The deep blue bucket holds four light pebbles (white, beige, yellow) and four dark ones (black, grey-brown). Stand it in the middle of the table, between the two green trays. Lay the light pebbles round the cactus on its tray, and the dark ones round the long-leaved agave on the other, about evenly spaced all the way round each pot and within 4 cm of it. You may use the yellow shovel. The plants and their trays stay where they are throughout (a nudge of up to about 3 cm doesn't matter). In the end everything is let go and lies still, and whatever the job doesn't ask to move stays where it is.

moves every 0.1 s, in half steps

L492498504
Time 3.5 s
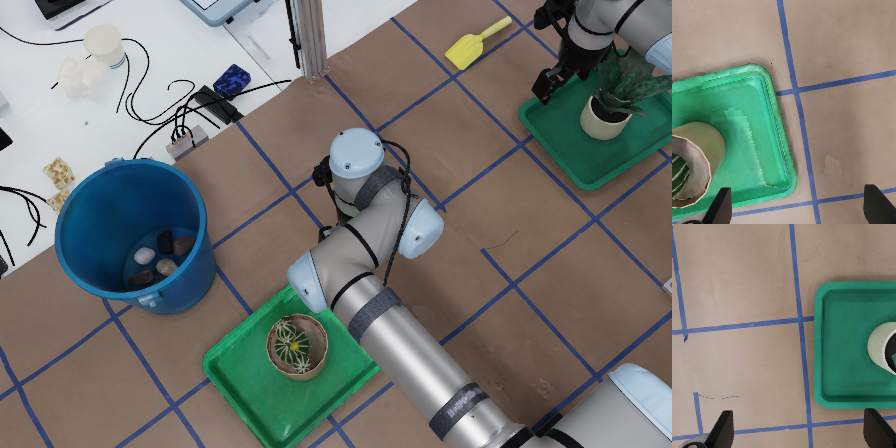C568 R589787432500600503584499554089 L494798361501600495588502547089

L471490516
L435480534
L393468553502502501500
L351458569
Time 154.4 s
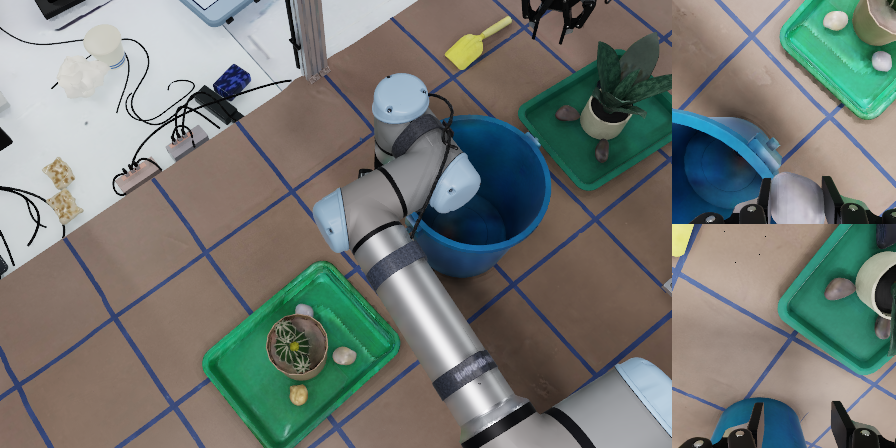C568 R588796467496595468595493469050 L510786374504600493401505510038

R475492456504504498500 L461522488501510498490
R477492458505504496500 L461522488500510497490
R478494456505504496500 L461522488500512497490
R478494456505506496500 L463524490500512497490
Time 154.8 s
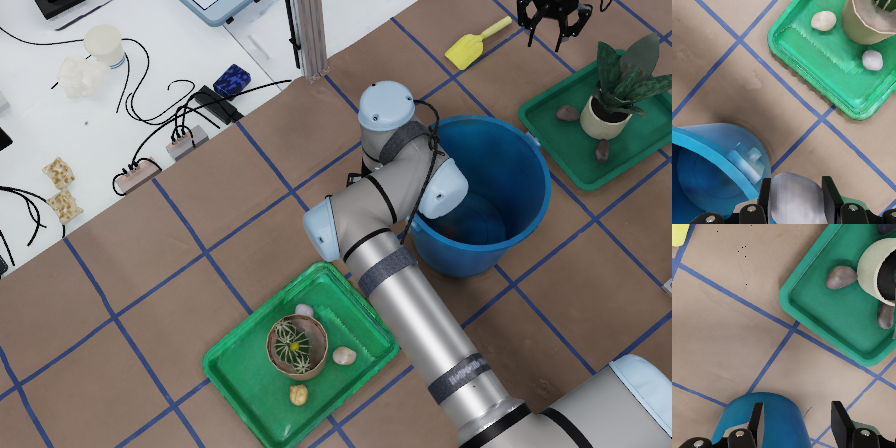C568 R586795463497595469594493467050 L506788373504600493401505514038

R476494455506506495500 L460526490501514496490
R477494458506506495500 L462526491501514496490
R477494458506506495500 L462526491501516496490
R477494458506506495500 L462526491501516496490
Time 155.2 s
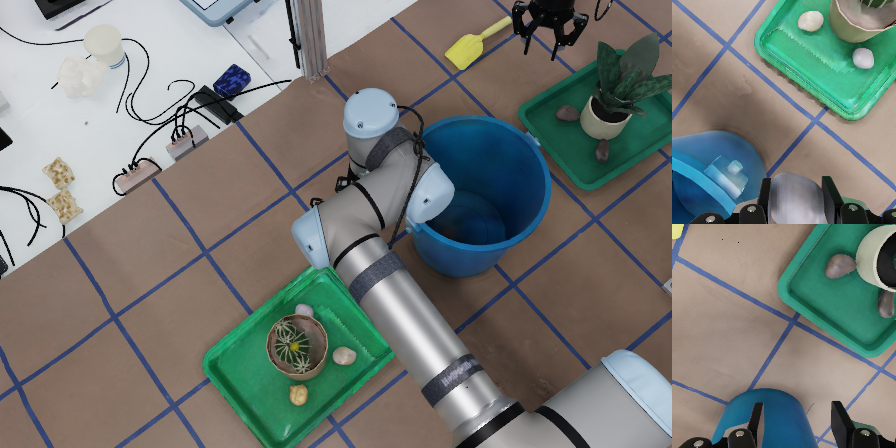C568 R583795457498596472593491465050 L501791372505600493402506520038

R476494455506506495500 L461526488502518497490
R478494456506506495500 L461526488502518497490
R478494456508506496500 L461524488502520497490
R478494456508508496500 L461524488501520496490
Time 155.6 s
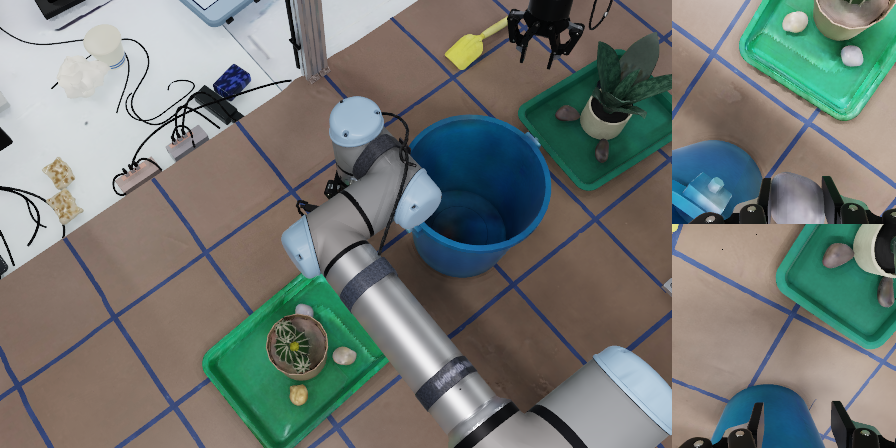C568 R580794452500597474592490462050 L496793370506600494404507528038

R476494455508508496500 L460526490501522496490
R477494458506508495500 L463526490501522496490
R477494458506506495500 L463526490502522494490
R477494458506506495500 L463526490502522494490
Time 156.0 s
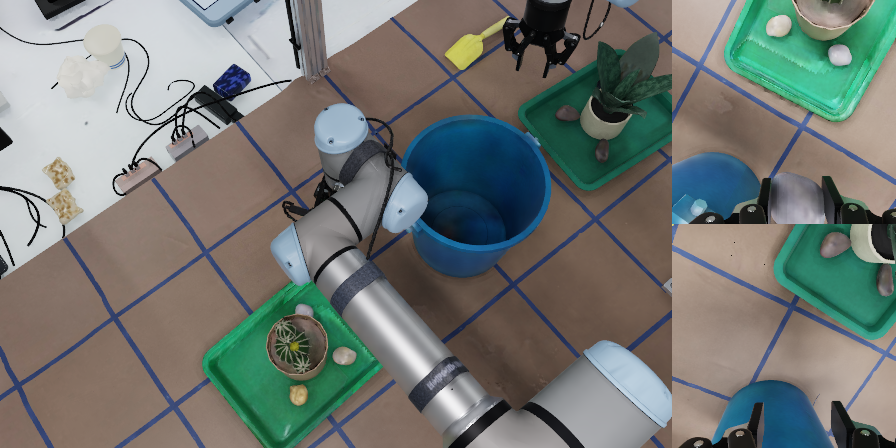C568 R578793447501597477590489459050 L492796369507600494407508536038

R476494455508506496500 L460526490502522494490
R478494456508506496500 L462524491504520495490
R478494456508508496500 L460524490502520497490
R478494456508508496500 L461524488502522497490
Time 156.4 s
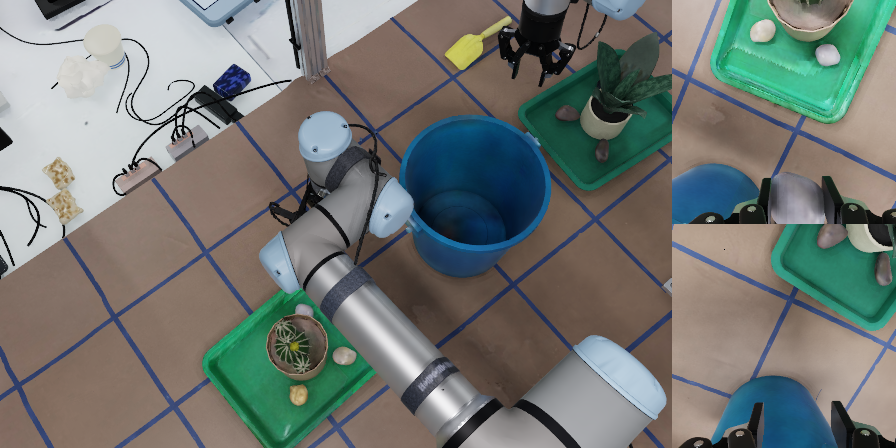C568 R575793442502598480589489456050 L487798368508600494411509545038

R478494456508508496500 L461526488502522497490
R477494458506506495500 L463526490501522496490
R477494458506506495500 L463526490502522494490
R476494455506506495500 L463526490502522494490
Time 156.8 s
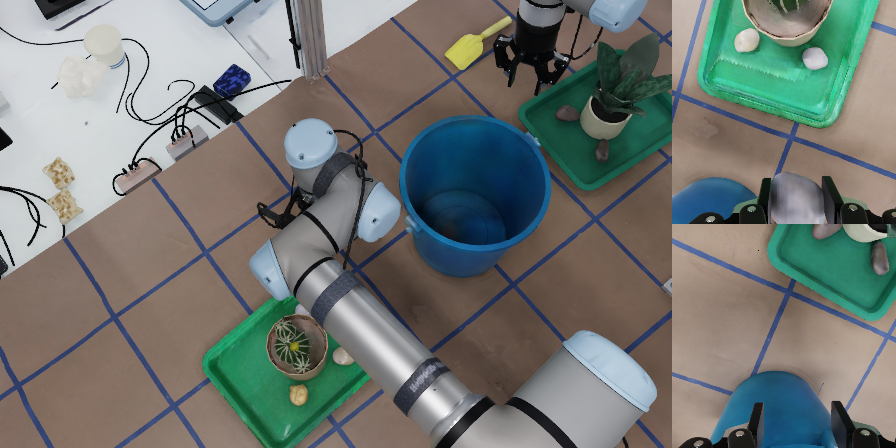C568 R573792437504598482588488453050 L483800367508600495415510552038

R476494455509508494500 L460526490504522495490
R478496456508508496500 L462524491504520495490
R478496456508508496500 L460524490504520495490
R478498456508506496500 L463526490502520497490
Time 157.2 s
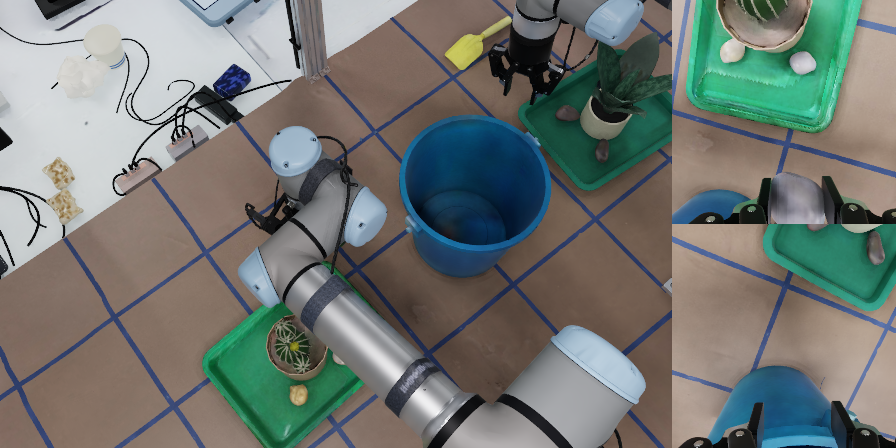C568 R570792431506599486586488450050 L478803365510599495421511560038

R476498455508506496500 L461526488502522497490
R477498458508506496500 L463526490502522497490
R477498458508506496500 L463526490504522495490
R477500458508508496500 L462526491504522495490
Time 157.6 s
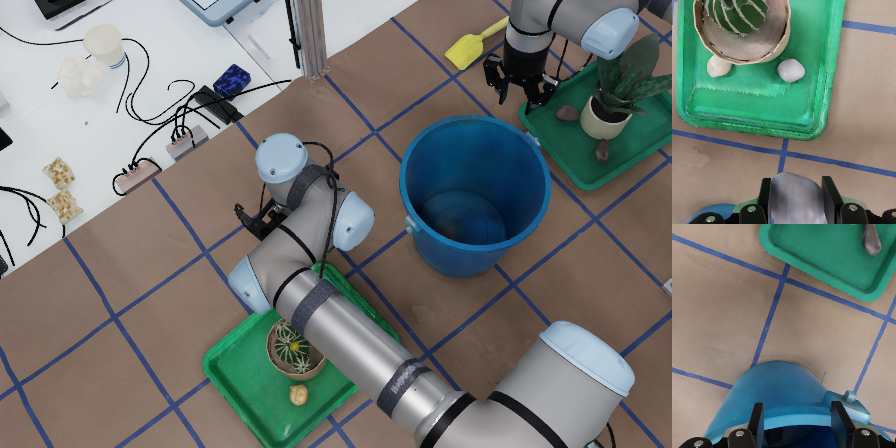C568 R568792426507599488584488447050 L473805364510599496427511567038

R477502458508508496500 L462524491504520495490
R478502456508508496500 L460524490504520495490
R478504456508508496500 L460524490504520495490
R478506456508506496500 L460522490502522497490
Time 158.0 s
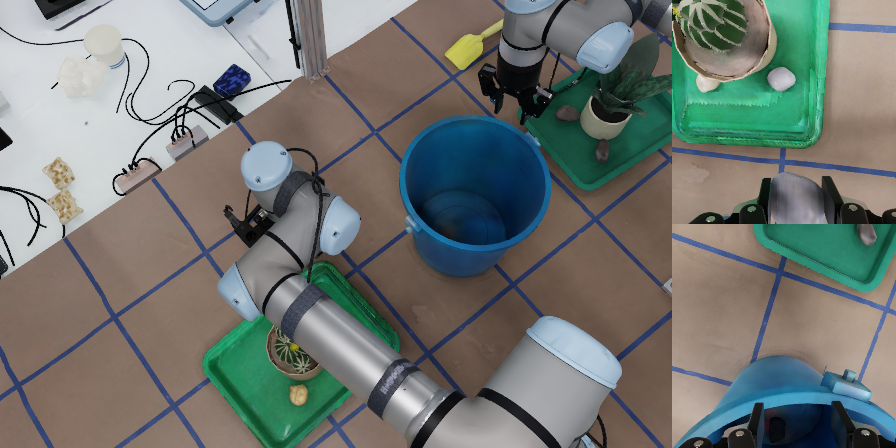C568 R565792421509599491582488444050 L468808363512599496433511573038

R477510458508506496500 L460524490502522497490
R477512458508506496500 L462524491502522497490
R476514459508506496500 L460524490504522495490
R476518459508508496500 L460524490504522495490
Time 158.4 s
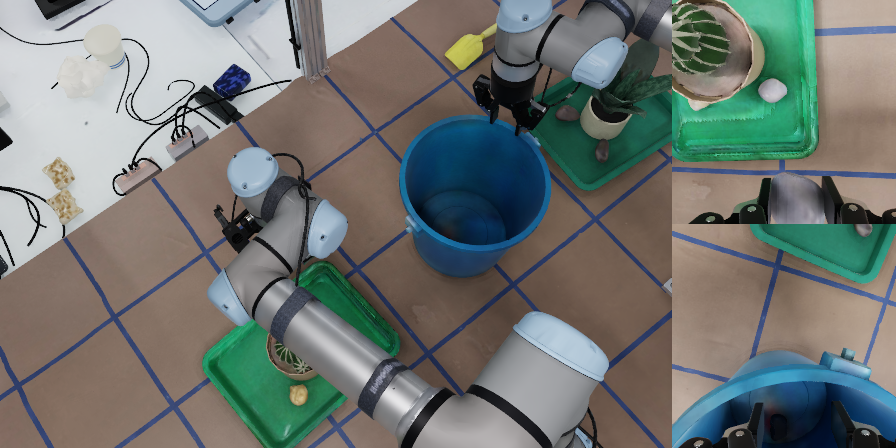C568 R563793416510599494580489442050 L464810362513599496440511579038

R477522460508508496500 L461524488505520496490
R478526463508508496500 L461524488505520496490
R478528463508506496500 L461524488505520496490
R479530464507506498500 L462524487505522496490
